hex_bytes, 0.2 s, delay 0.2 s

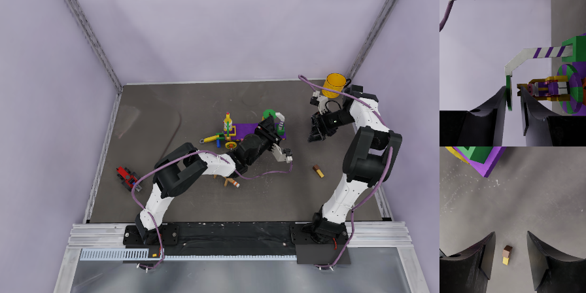R 335 850 515, -58 79 21, 70 36 62, 42. L 166 783 547, 70 3 72, -3 100 -1, 17. Camera 954, -4 87 49, 100 4 0

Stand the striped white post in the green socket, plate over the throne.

6FC7CC84D6436728408897F181E7857CA8097F2D08
